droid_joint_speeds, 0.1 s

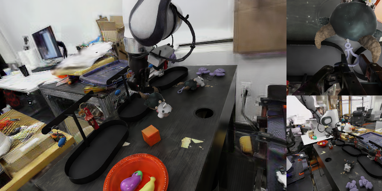R joints 13 21 -6 -125 8 158 -3, 612 73 152, 20 5 -98, -5 100 4, 28. Camera 243 539 449, 54 -70 -46, -84 -50 -22

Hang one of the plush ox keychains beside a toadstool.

[-0.15, -0.23, 0.02, -0.27, 0.03, 0.72, -0.04, 1.00]
